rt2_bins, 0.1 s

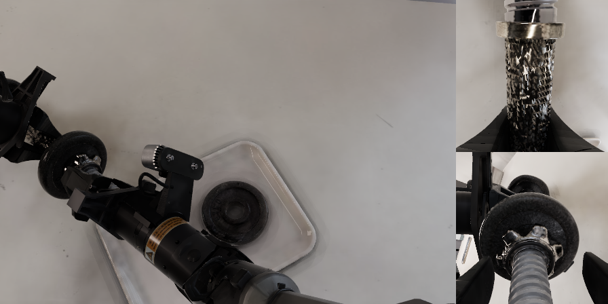R 331 173 98, 54 79 -29, 24 -48 -84, 69. L 397 262 63, 16 -41 -90, 82 -45 35, 23. Camera 92 -18 647, 48 5 -88, 11 -99 0

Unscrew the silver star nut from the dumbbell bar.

0 128 128 128 148 161 118 82 128 128 128 128 128 128 255
